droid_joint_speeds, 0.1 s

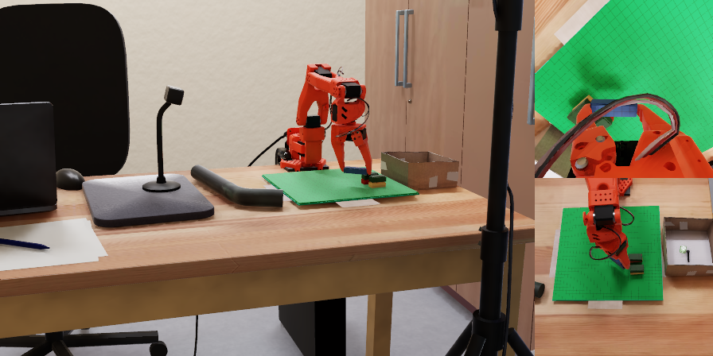R joints -5 16 -8 82 50, 224 23 41, -1 0 -100, -61 -79 1, 46. Camera 1508 -502 352, -94 25 -24, 26 97 0

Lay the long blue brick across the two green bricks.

[-0.44, 0.13, -0.29, 0.23, -1.97, 0.65]
